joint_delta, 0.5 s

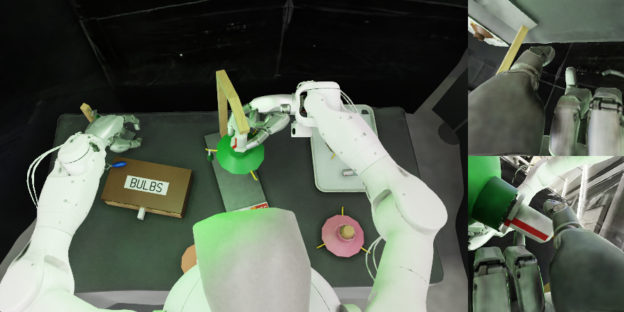R joints 80 -29 16 61 -64 49 30, 459 5 326, -71 63 -31, -70 -69 20, 46, tips -52 -67 200, -49 -123 200, -26 -78 97, -6 -80 91, 13 -86 81. L joints 46 -52 45 71 -100 12 6, 573 304 142, 20 -48 -85, 97 24 9, 28, tips -45 78 195, -45 114 195, -25 79 97, -4 81 92, 15 86 82. Camera 48 38 1169, 40 -2 -92, -3 -100 0

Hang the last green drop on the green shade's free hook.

R500500500500500500500502t500499500i500500500m500500500l500500500 L500519479509395473400502t500501500m500500500l500500500
